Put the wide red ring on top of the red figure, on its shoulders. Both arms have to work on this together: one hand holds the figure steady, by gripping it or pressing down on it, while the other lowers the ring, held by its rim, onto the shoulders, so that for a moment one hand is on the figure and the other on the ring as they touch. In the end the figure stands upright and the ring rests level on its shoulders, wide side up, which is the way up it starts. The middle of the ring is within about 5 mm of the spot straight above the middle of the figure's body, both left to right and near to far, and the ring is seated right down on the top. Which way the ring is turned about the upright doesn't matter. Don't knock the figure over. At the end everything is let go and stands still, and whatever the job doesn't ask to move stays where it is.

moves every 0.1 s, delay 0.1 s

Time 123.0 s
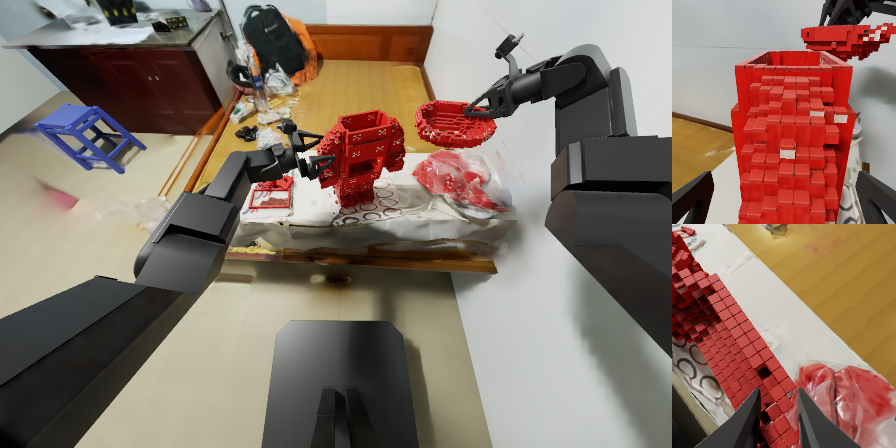C559 R584574382447570547565498576023e611562289 L498596368593498538538501407078e427586282

R470470510501494499490e498475516 L501501500500500501491
R466474510501493499490e498474516 L500501500500500501488
R469480509500493495490 L501500499500500500487
R469482509500495499490 L501500499500500500493
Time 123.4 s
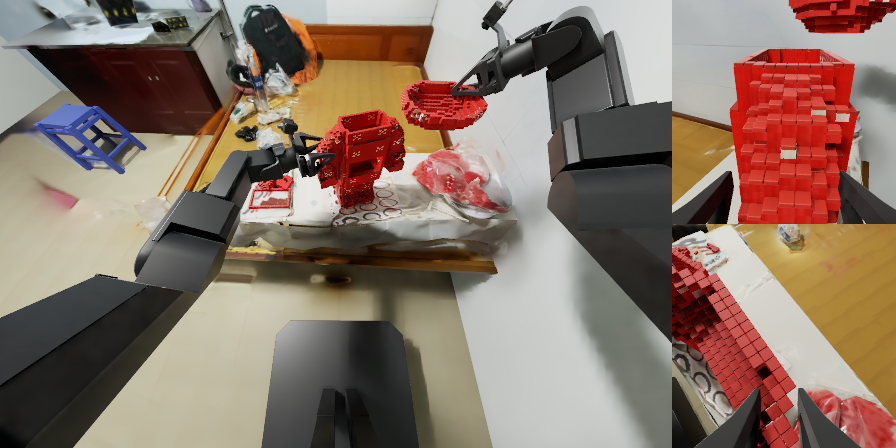C559 R573564385444570544558496581023e608556295 L498596368593499538538500407055e427586282

R461489510500495500490 L501499499500500499493
R458498510499495499490e486485516 L500500499500500500492
R461502510499495498490e487483515 L500501499500500500495
R466503509499496497490 L500500500500500500491
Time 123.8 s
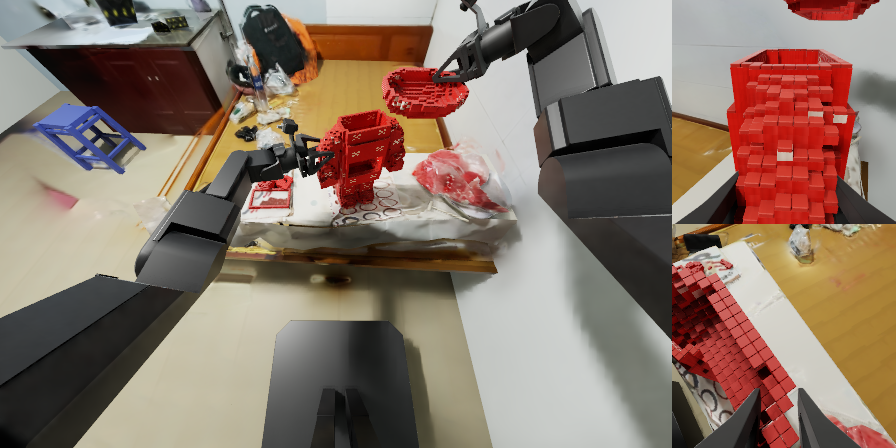C559 R558562388441570540553496585023e602552300 L499596368593499537537500407050e427586282

R463503511499497499490 L500500500500500500491
R462505510499496498490 L500500500500500500491
R477504506499497498490
R484504505
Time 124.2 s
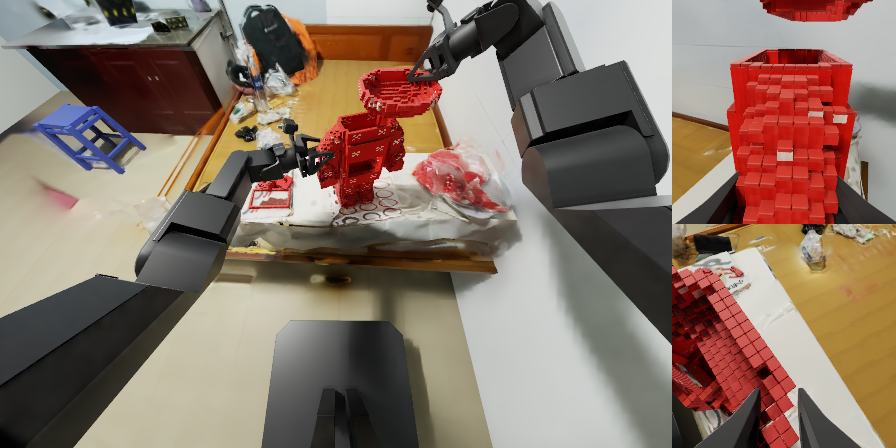C559 R545562391438569537549496587023e597550304 L499596368593499537537500407050e427586282

R484506505499499498490
R484507505
R481505504
R489502503
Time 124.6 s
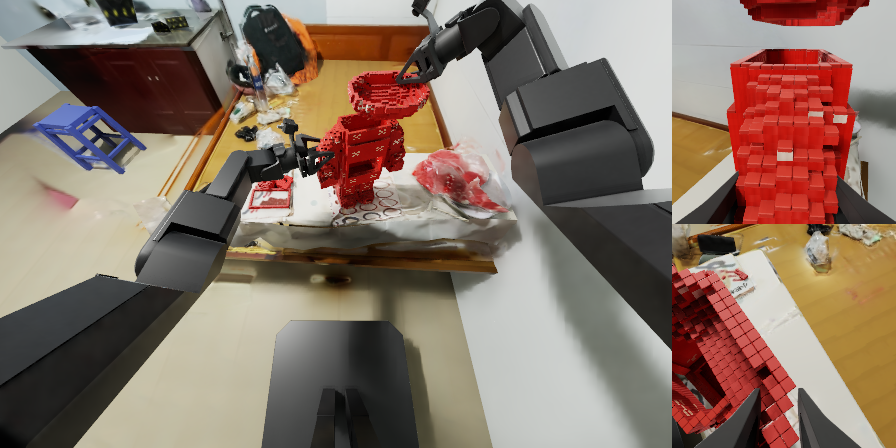C559 R538564392438570536547497588023e593549306 L499596368593499537537500407050e427586282

R494503503
R494505503
R491506502
R491507501
